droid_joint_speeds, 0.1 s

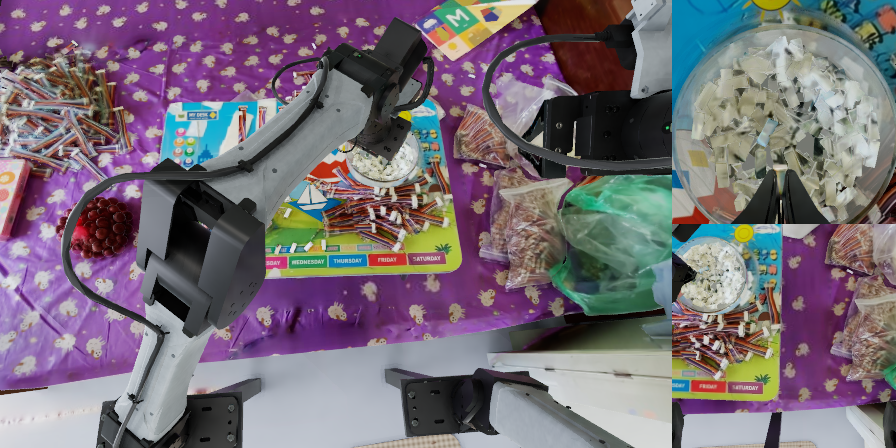R joints -13 78 99 -84 -7 -12, 278 -274 301, 46 2 -89, 1 -100 -1, 98. L joints -38 136 124 -56 1 -2, 431 -116 73, 27 -24 -93, -60 -80 4, 5. Camera 91 -6 612, 33 -5 -94, -6 -100 3

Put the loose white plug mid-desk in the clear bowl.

[0.00, 0.00, 0.00, 0.00, 0.00, 0.00, 0.00, -0.01, -0.02, -0.22, 0.23, -0.01, -0.02, 0.98]
